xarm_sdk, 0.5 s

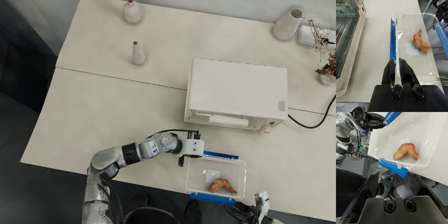R 139 -219 62, 29 84 -47, 26 -54 -80, 56. L 284 -95 61, 2 -76 -65, -100 -5 3, 7. Camera 157 -8 928, 28 6 -96, 20 -98 0
right.set_servo_cartesian([138.6, -219.5, 62.3, -120.1, -21.9, -6.9])
right.set_gripper_position(584)
left.set_servo_cartesian([283.6, -95.4, 61.1, 177.1, -49.2, -84.9])
left.set_gripper_position(70)

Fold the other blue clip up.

right.set_servo_cartesian([135.5, -221.5, 79.2, -120.8, -22.2, -5.8])
right.set_gripper_position(574)
left.set_servo_cartesian([283.6, -95.5, 61.1, 177.2, -49.1, -84.9])
left.set_gripper_position(0)
